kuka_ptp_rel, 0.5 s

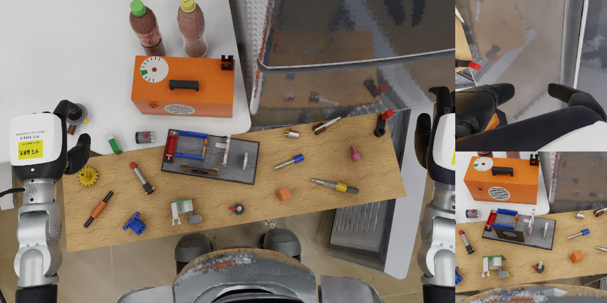R joints 46 -57 -35 -27 -33 8 -19, 318 -361 281, 80 -5 -60, 60 0 80, 42, tips -18 93 191, -20 149 198, -18 100 111, -38 101 107, -57 106 101. L joints 36 64 27 -20 21 1 0, 335 313 210, 55 -25 -80, 84 16 52, 47, tips 10 92 194, 11 154 198, 12 102 112, 31 108 109, 49 113 101. Camera 117 22 891, 21 -1 -98, -5 -100 0

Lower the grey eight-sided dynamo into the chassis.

R: GRIP(39.4)
L: PTP_REL {A1 -15.13, A2 4.53, A3 -16.83, A4 12.28, A5 -2.61, A6 -5.58, A7 -6.23}
L: GRIP(54.5)
